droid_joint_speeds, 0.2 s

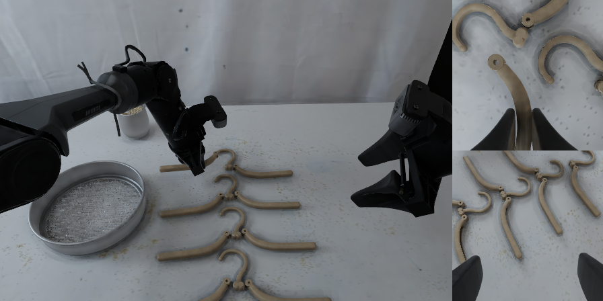R joints -11 83 -52 46 61 -100, 301 -215 184, 31 58 -75, 90 -42 5, 78. L joints -27 138 -123 -12 62 52, 487 36 50, 16 -26 -95, -94 -32 -8, 12. Camera 2 -16 485, 77 -1 -64, -2 -100 -1

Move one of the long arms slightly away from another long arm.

[0.00, 0.00, 0.00, 0.00, 0.00, 0.00, 0.20, -0.07, 0.07, 0.04, 0.10, -0.13, 0.10, 1.00]
